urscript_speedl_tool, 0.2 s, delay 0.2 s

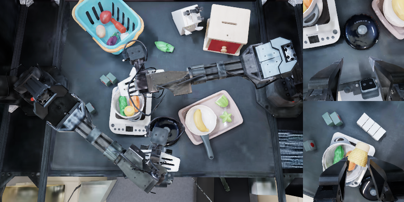R -57 851 296, -24 92 30, 93 13 34, 30. L 9 906 86, 8 87 49, 98 1 -17, 49. Camera 1000, -1 96 27, 100 1 0

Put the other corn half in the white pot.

speedl(in_tool([-0.008, -0.044, 0.009, 0.11, -0.04, -0.20]), a=5) # right
rq_move(255) # right
speedl(in_tool([0.000, 0.000, 0.000, 0.00, 0.00, 0.00]), a=5) # left
rq_move(53) # left
